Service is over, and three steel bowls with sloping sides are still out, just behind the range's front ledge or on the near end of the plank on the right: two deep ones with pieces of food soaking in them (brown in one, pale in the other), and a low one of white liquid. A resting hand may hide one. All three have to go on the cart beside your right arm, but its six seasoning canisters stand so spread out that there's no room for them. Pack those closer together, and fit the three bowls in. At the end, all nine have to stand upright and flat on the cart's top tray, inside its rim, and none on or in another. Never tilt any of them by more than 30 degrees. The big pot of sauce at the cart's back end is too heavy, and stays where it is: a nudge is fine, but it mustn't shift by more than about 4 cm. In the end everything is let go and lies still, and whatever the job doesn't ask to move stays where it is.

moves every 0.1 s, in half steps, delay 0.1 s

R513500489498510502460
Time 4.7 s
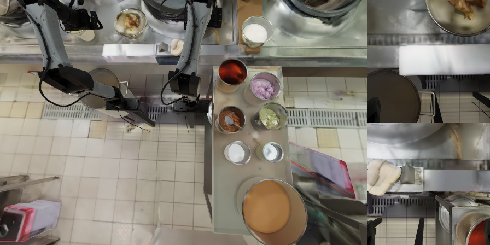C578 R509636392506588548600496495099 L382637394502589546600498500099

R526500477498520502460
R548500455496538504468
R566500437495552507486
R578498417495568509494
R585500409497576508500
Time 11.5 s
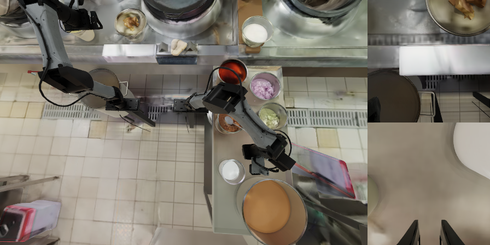C578 R567695248495599486400494496013 L382637394502589546600498500099

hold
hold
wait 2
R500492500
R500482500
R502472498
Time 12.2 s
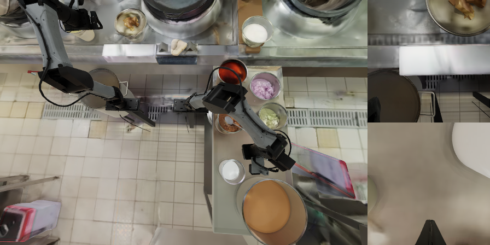C578 R566695249494599487400493496000 L382637394502589546600498500099

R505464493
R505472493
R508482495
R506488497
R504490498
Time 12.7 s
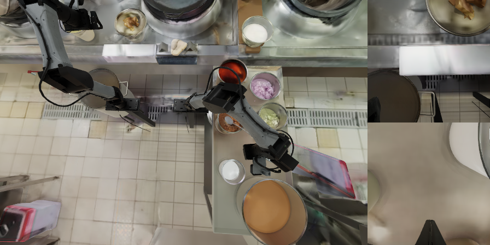C578 R566691248493599487400493496000 L382637394502589546600498500099

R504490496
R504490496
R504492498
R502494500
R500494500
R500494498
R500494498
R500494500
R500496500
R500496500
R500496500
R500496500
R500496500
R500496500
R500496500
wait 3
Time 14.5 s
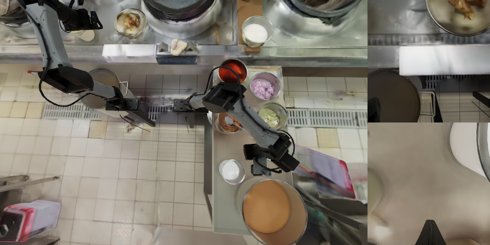C578 R566690248494599487400494496000 L382637394502589546600498500099

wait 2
R499484492500498500539
R500470482502494500539
R500444460500488498522
R494434440500482498500
R476446428502474502500
R464468427505468506500
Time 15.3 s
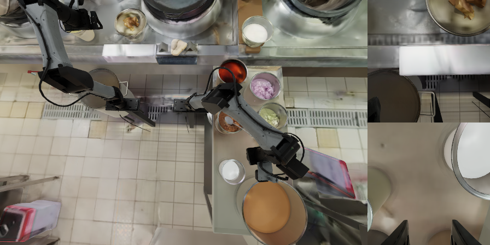C578 R565675242498599484400496492039 L382637394502589546600498500099

R460498442507468507500
R463514456507470505500
R480526478507476505500
R493530491509484505500
R502530496509490505500
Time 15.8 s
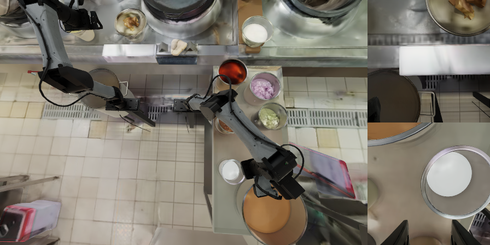C578 R557669233499599483402495479039 L382637394502589546600498500099

R504530498509492505500
R504530498507494505500
R504532496506496503500
R504528498506498503500
R502522498
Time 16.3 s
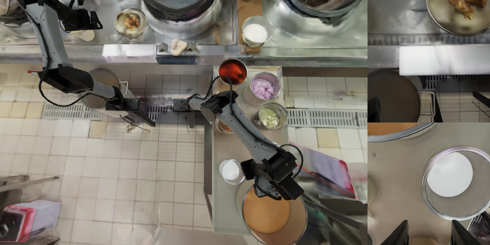C578 R558670233498599485403495475039 L382637394502589546600498500099

R500514498
R500506498
hold
hold
hold
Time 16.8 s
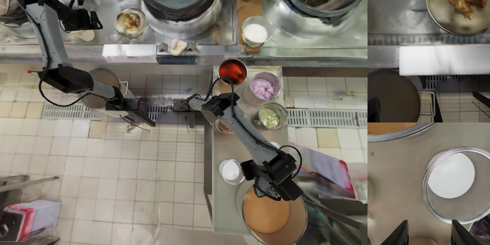C578 R558672233498599486403494475039 L382637394502589546600498500099

hold
R498502502
R498502502
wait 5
R500520504
R501540506
R498556502
R500554498
R502548496
R499544494
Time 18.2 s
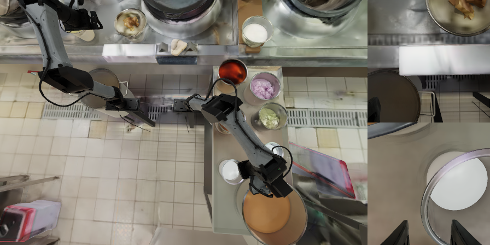C578 R558686232496599488404493475039 L382637394502589546600498500099

R495534494
R495528494
R495522494
R495518494
R501506492
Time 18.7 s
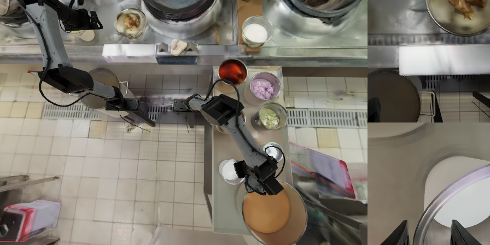C578 R557695231497599487403494476039 L382637394502589546600498500099

R505496489
R507492491498498500491
R509490491498498498491
R509484489498498498495
R509484489
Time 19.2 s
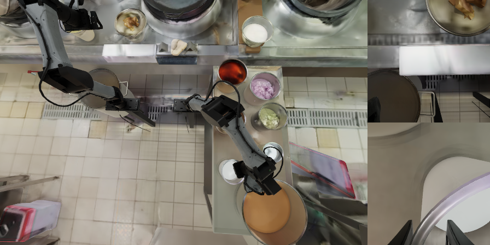C578 R557697231496599488403493476031 L382637394502589546600498500099

R509484489
R509484489
R507486491496498498490
R506492495498498498490
R502496498500500500495
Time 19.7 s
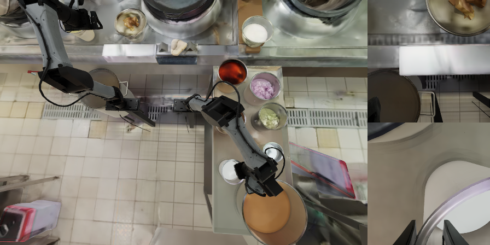C578 R558695229497599487403494475023 L382637394502589546600498500099

hold
hold
hold
R500502502500500500480
R500502502500500500480
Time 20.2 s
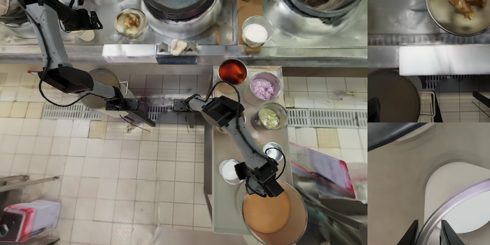C578 R558695229498599487403495475014 L382637394502589546600498500099

R498502500498500502493
R498502500498500502494
R498502500498500502494
R496492500
R496484498
R496472498
R500462496
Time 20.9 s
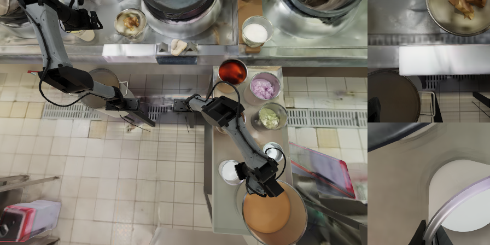C578 R558695230498599488403495475008 L382637394502589546600498500099

R501462494
R505464487492500497494
R507464485489500495494
R507464485489500495494
R507464487489500495494
R505464487492500497494
R505466487492500497494
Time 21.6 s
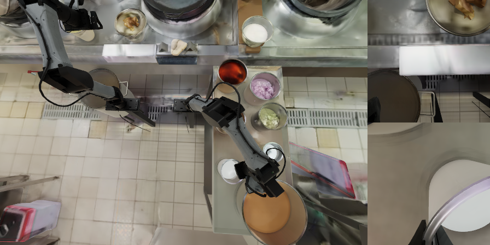C578 R558694231496599491404494474008 L382637394502589546600498500099

R505470487490500497494
R501482492492500499494
R497484494494500499494
R497484494
R492486481494494499494
R485486467496486498494
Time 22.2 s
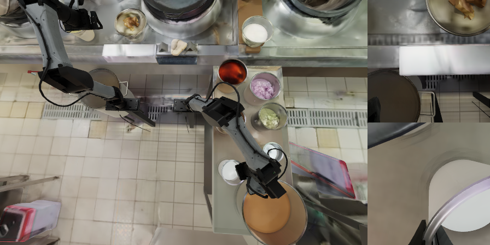C578 R558692230497599489404494474008 L382637394502589546600498500099

R479488456496480498494
R477496452498476498494
R478516464502474502494
R485530473506474503494
R492540481508478503494
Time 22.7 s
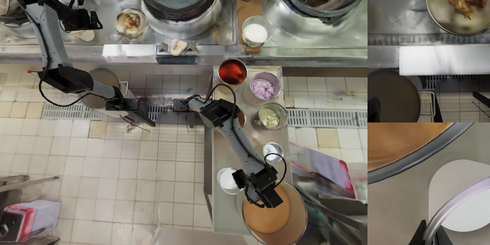C578 R554687222500599483406494466008 L382637394502589546600498500099

R494544483508480501494
R497542488508484499494
R499540488506488499494
R502538496508492499494
R502538500510494501494
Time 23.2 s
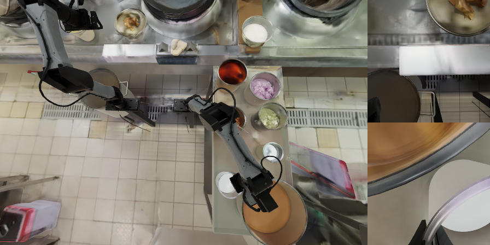C578 R552689219501599483410493457008 L382637394502589546600498500099

R502536502510496501494
R502534502508496499494
R502528502508498499494
R502528502508498499494
R502526502506498499494
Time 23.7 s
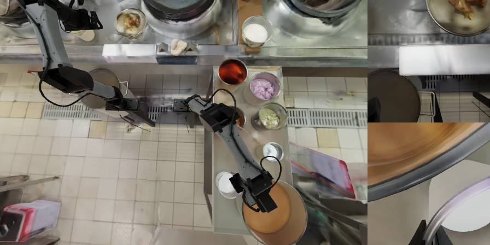C578 R553691219501599485410494456008 L382637394502589546600498500099

R502518502
R502508502
R500504504
R498504504
R496504504
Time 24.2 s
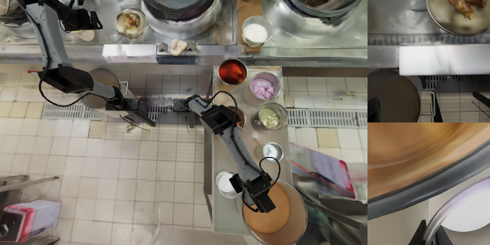C578 R553694218502599486411495455008 L382637394502589546600498500099

R496518504506500501494
R496532504510502503494
R496532504510502503522
R498522504506500501522
R501522506508500501515
R501524508508500501500
R503524508508500501500
